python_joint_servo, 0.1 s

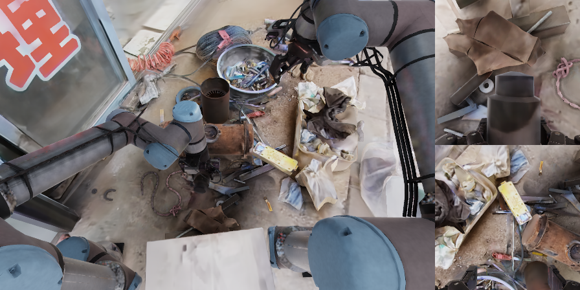R joints 86 -101 87 -85 -88 -25, 450 -267 420, 15 3 -99, -37 93 -3, 87. L joints -121 -91 -118 -69 80 -22, 263 15 129, -19 -8 -98, 13 99 -10, 62. Camera -88 -36 924, 52 -1 -85, -4 -100 -2
right.servo_j([1.510, -1.757, 1.525, -1.486, -1.532, -0.429])
right.gripper.move(0.087)
left.servo_j([-2.118, -1.585, -2.052, -1.203, 1.403, -0.386])
left.gripper.move(0.062)

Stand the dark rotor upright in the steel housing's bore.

right.servo_j([1.661, -1.604, 1.364, -1.393, -1.562, -0.393])
left.servo_j([-1.933, -1.617, -1.780, -1.692, 1.140, -0.353])
left.gripper.move(0.022)
